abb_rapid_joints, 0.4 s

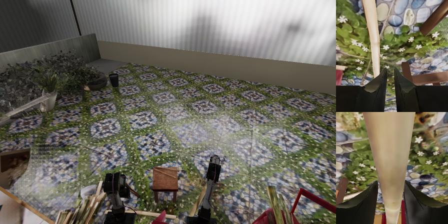R joints -18 145 112 -59 0 12, 415 -436 198, -2 1 -100, -51 -86 0, 38. L joints 10 92 26 -20 0 -82, 196 309 192, 6 1 -100, 100 4 6, 10. Camera -566 -86 1649, 82 5 -57, 6 -100 0
T_ROB_R: MoveAbsJ [-17.9,145.0,112.3,-58.7,-0.4,12.5], vmax, fine, tool0;
T_ROB_R: g_MoveTo 38.4;
T_ROB_L: MoveAbsJ [10.2,91.8,25.8,-20.5,-0.1,-82.0], vmax, fine, tool0;
T_ROB_L: g_MoveTo 10.4;

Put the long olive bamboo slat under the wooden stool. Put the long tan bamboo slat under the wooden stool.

T_ROB_R: MoveAbsJ [-17.8,145.4,112.5,-58.9,-0.3,12.6], vmax, fine, tool0;
T_ROB_R: g_MoveTo 0.0;
T_ROB_L: MoveAbsJ [7.4,106.7,19.4,-2.3,-0.2,-84.2], vmax, fine, tool0;
T_ROB_L: g_MoveTo 43.4;
